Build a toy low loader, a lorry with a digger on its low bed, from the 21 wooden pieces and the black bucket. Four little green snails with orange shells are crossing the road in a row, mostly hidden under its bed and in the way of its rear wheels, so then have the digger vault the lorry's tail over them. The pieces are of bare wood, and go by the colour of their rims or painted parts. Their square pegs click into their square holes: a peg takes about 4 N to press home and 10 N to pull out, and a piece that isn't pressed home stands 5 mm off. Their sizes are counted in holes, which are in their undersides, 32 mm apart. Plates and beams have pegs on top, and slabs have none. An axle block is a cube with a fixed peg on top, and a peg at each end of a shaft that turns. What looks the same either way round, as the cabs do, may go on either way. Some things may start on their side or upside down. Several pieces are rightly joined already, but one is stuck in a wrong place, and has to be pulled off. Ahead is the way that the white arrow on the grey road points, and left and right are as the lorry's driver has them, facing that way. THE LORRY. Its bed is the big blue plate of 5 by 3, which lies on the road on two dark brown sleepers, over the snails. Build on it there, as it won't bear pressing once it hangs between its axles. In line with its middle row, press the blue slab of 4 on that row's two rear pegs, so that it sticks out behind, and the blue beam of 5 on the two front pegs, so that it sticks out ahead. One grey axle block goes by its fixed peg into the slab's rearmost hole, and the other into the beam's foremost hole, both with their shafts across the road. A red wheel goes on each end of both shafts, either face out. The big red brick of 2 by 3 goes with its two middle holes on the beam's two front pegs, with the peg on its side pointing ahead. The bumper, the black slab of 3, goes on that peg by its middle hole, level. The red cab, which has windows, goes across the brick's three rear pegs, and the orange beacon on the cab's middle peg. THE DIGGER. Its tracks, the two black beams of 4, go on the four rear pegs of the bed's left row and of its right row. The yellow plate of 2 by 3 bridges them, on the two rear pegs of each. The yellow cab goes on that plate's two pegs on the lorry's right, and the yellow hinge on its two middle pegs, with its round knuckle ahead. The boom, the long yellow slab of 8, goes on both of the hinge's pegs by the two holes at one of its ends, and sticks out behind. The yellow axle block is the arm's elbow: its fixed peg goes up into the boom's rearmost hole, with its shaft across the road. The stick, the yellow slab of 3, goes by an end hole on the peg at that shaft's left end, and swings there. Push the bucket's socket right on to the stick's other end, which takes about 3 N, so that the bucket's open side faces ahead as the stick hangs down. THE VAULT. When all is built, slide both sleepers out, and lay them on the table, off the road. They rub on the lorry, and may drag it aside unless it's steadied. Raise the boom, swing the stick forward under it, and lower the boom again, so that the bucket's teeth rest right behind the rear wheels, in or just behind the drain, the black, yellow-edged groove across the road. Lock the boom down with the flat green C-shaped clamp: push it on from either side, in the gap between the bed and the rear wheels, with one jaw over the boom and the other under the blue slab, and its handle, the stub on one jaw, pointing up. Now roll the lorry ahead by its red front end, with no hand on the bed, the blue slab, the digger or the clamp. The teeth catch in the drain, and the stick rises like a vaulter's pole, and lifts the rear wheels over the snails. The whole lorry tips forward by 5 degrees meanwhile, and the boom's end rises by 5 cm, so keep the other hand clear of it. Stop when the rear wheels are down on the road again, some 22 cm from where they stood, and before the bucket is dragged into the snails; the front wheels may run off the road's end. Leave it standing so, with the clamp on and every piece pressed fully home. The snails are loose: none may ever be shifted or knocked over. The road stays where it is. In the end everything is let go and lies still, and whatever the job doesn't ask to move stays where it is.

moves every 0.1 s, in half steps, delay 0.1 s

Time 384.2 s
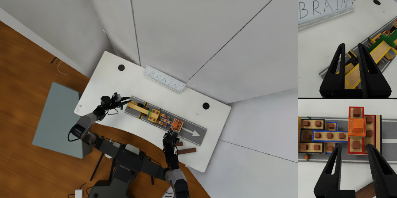C584 R543814224528569566592501460041 L465804280590532529537476410022

R510516500
R508510500
R508506500
R506504501
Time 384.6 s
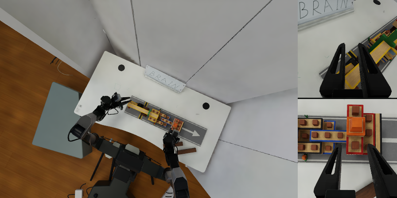C584 R544816224529570565591500459041 L465804280590532529537476410022

R506504501
R506504501
R506504501
R506504501
R506506499
R506506499
R506504501
R506504501
R506504501
R506504501
R506504501
R504504499
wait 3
R505516505
R506530511
